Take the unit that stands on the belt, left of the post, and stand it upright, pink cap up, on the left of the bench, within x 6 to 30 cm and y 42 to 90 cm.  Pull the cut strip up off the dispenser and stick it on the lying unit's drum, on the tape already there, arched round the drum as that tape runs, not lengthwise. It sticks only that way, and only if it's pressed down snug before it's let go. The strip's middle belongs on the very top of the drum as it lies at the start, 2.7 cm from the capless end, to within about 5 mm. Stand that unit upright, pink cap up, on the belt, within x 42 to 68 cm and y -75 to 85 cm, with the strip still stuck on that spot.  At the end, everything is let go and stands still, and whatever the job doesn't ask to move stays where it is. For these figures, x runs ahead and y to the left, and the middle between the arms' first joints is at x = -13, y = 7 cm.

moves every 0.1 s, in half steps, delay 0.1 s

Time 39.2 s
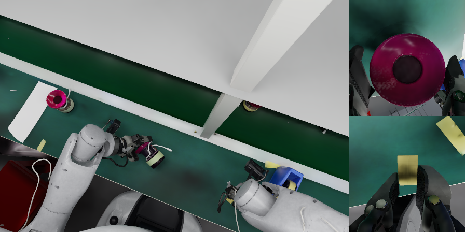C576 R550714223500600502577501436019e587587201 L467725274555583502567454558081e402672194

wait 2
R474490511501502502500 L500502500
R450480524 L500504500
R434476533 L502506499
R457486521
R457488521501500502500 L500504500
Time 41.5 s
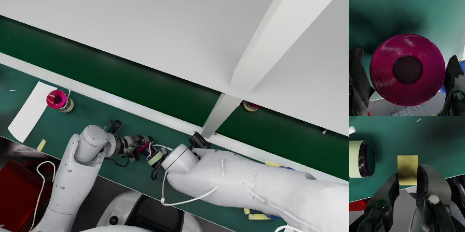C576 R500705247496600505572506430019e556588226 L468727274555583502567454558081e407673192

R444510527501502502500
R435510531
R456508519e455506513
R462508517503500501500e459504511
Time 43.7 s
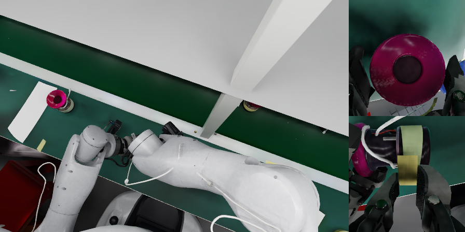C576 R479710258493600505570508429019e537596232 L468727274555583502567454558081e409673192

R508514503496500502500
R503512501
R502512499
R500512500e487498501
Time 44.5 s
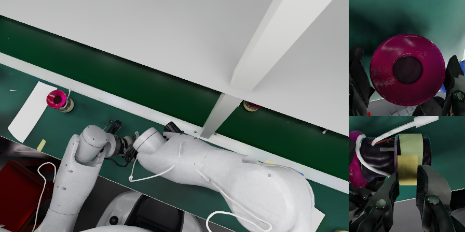C576 R479714258492600503570508429019e536599233 L468727274555583502567454558081e409673192

hold
R500500500500500500514
R500500500500500500511
R500500500500500500507
hold
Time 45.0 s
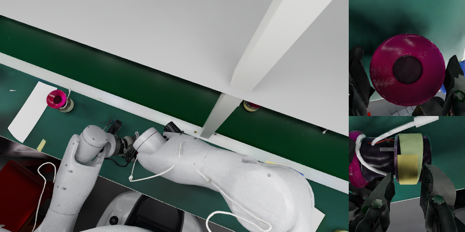C576 R479714258492600503570508429030e536599233 L468727274555583502567454558081e409673192

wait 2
R500498500
R500494500
R500490500500500500507
R500490500500500500507
R502474499500500500509
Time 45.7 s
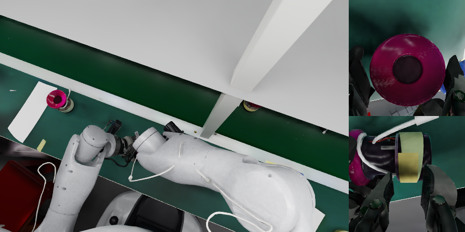C576 R479713258492600503570508429034e537598233 L468727274555583502567454558081e409673192

R504458498500500500506
R503470501
R503488503
hold
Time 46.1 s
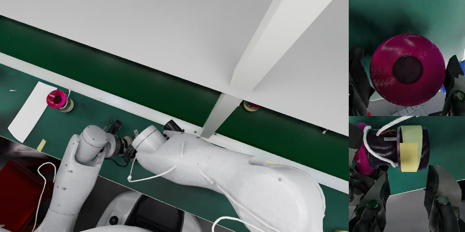C576 R480708258492600503570508429041e538594232 L468727274555583502567454558081e409673192

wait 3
R522482490 L500490500
R544464481 L500480500
R552458484 L501474502
R555466480500502500520 L502462514513502505490
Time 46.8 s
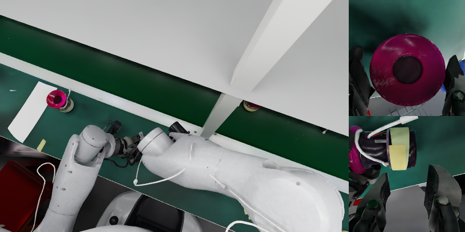C576 R485704255492600502570507429041e543589230 L467726273555584501567455559081e408673192

R559472474501502502520 L505452522523506512490
R559478474500500500512 L507450521525506511490
R560484472500500500532e538464472 L509454526525506511490
R562490468500500500530e537466471 L508458534523506514490
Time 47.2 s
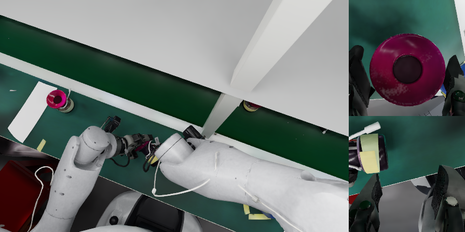C576 R496698250491600503570508429066e553582225 L467718276548587510573454551081e406673192

R564492467499502498519 L510458537525506511490e514506516
R562492468500502500534 L513464545525506511490e526506515
R564492466500500500531 L518468551525506511490
R560492467500502500519 L517470554525508511490
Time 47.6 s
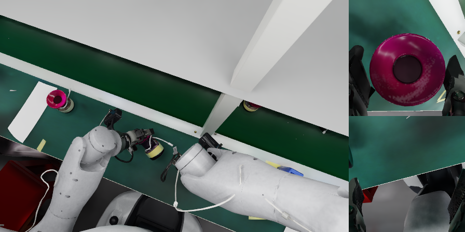C576 R509697244492600503570508429109e561577219 L468712283539589522579455541081e408674195

R534494483 L516470561528508514490
R511498495 L516470572531508517490e544508525
L515474550522506510490e552506508
L518474547518504507490
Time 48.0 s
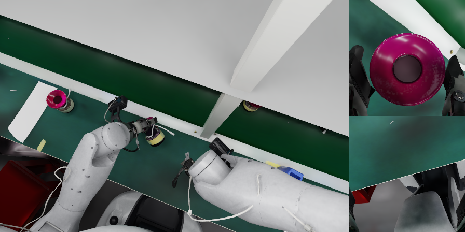C576 R514696241492600503570508429120e566575215 L471707295531588536587458528081e412675201

L512470567528506514490
L512472552522506510490e532502514
L514476551522506510490e539500509
L516476565527504512490
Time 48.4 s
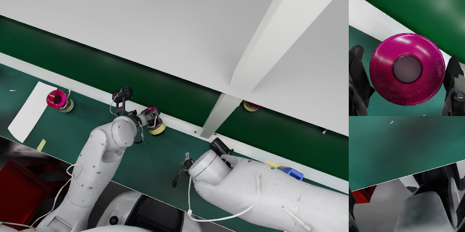C576 R514696241492600503570508429120e566575215 L473704304525584548591463518081e417675204

L512476552522504510490
L516480552520506511490
L513482571528506514490e523498527
L512482558523506512490e522498521
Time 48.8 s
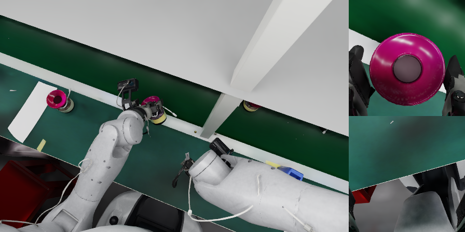C576 R514696240492600503570508429120e566575215 L476701315519578560595470509081e421675208

L513490555519504509490
L514490572527506512490
L515490563523506512490
L512494562521504513490
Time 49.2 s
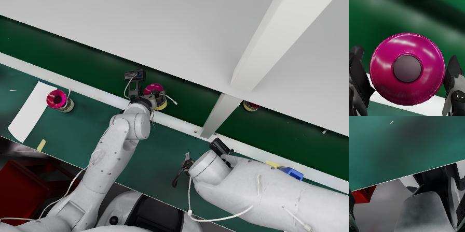C576 R514696240492600503570508429120e566575215 L479701326515569570597478501081e424675213

L514494572525506513490
L515494568523506512490
L514496566523506512490
L514494566525506511490
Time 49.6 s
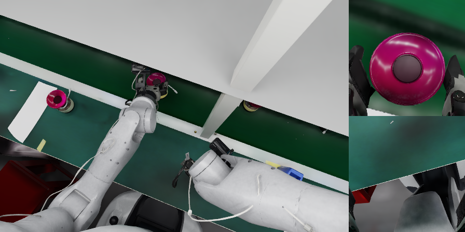C576 R514696240492600503570508429120e566575215 L482702338512560579599488494081e426674220

L510496559520504511490
L510490542514502507490
L508496529513502505490
L505504522516504506490
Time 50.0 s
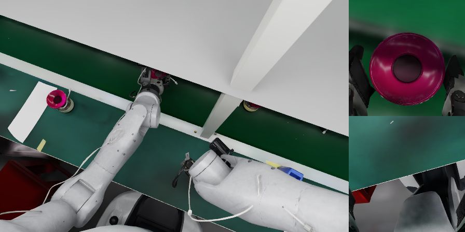C576 R514696240492600503570508429120e566575215 L484704347510551585599496491081e428672226

L505510515511504506490
L504504514511502504490
L503496516510500502490
L506494513507502501490
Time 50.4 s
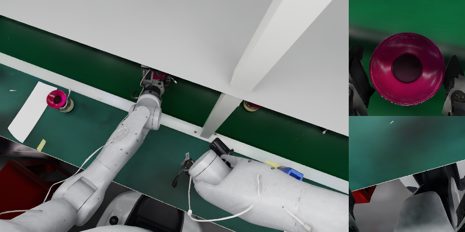C576 R514696240492600503570508429120e566575215 L484708349510546588599501489081e429672227

L505492511
L504494509
L503498507
L502502505
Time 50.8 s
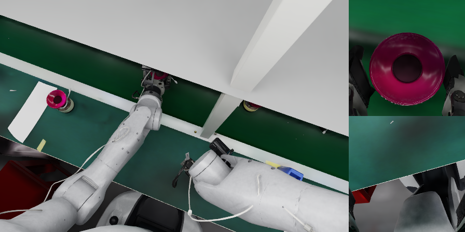C576 R514696240492600503570508429120e566575215 L484708350510543589599502488081e429671228

hold
hold
hold
hold
L500502500500500500530
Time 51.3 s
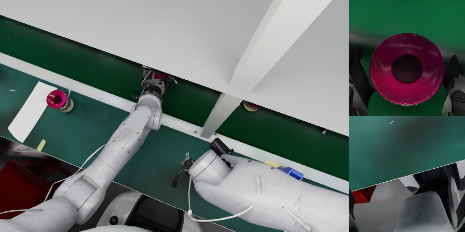C576 R514696240492600503570508429120e566575215 L485708350510542590599502488081e429671228

L500502500500500500530
L500500500500500500525
L502490504502500499508
L502490504
